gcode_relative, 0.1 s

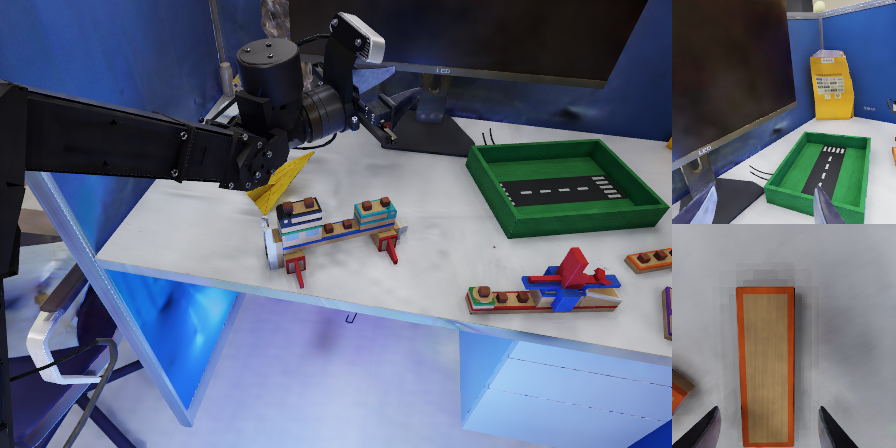R 361 -662 35, 20 -16 -96, -63 -78 0, 54. L 455 -82 285, 52 -85 9, -84 -52 -14, 53. Camera -57 8 536, 71 -2 -71, 0 -100 3

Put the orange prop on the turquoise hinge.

T1 G91 G1 X0.6 Y-0.5 Z-3.7 A0.0 B0.0 C0.0 S53.8
T2 G91 G1 X0.0 Y0.0 Z0.0 A0.0 B0.0 C0.0 S53.7
